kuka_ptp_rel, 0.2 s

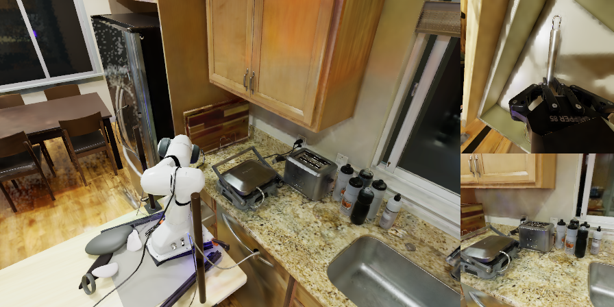R joints 54 86 18 -79 -27 148 141, 140 528 -281, -19 -16 -97, 82 51 -24, 18. Camera -319 -803 1060, 51 67 -55, 80 -60 0

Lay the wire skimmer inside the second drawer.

PTP_REL {A1 0.81, A2 0.50, A3 -0.70, A4 0.87, A5 1.29, A6 -0.10, A7 -0.65}
GRIP(0.1)
